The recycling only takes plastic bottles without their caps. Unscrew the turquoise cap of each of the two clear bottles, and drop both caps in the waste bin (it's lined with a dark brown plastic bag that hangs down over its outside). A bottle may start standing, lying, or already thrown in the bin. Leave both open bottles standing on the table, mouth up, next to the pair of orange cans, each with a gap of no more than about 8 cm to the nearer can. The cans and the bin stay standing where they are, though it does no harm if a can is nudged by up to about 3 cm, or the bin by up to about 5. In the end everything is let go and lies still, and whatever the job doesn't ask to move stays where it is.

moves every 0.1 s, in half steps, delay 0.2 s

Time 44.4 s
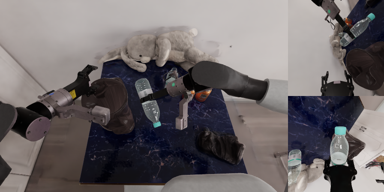C559 R499642333437576516426446460062e612585288 L454610337538541583491591459070e394601212

R399422603445564553490e424554537
R419444592437562550490e425556531
R441472573436552540490e434554522
R459494548443538531490e444544515
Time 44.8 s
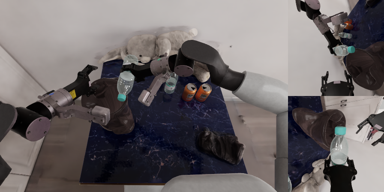C559 R478624353422556527446417514062e599593295 L454610337538541583491591459070e394601212

R475504526462522518490e465530507
R491506511483510506490e486514503
R498502502
hold
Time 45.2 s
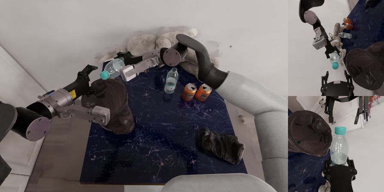C559 R471622362419551529469421552062e590600298 L454610337538541583491591459070e394601212

hold
hold
L517500508e498496516
L548500521500502500500e500488544
L562500522e501486552
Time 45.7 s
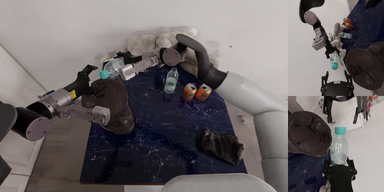C559 R471622362419551529469421553062e589601298 L454610337537541583491591459070e394601213

L539502510e501492530
L514502501
hold
hold
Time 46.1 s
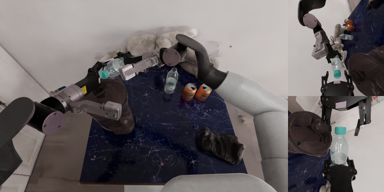C559 R471622362419551529469421553062e589601298 L462610340538541583491591460070e394599220

hold
L498504500500502500460
L494506499500502500460
L488504501500500500460
L492502501500500500461
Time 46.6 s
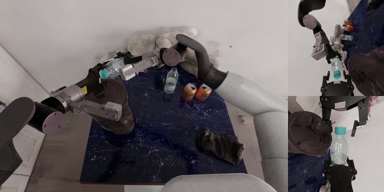C559 R471622362419551529469421553062e589601298 L462611340539541583490591460049e394599220

L494500501500500500471
L494500501500498500471
L496500502500498500471
L496500500
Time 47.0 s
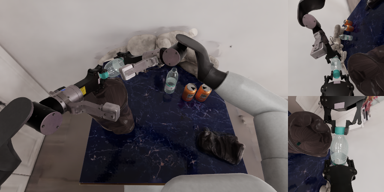C559 R471622362419551529470421553062e589601298 L461611340540541582490591460030e394599219

L496500500
L496500502483482464490
R502500502 L496500502465464428490
R502500502 L496500502462458418490
R502500504 L498500502462458418490
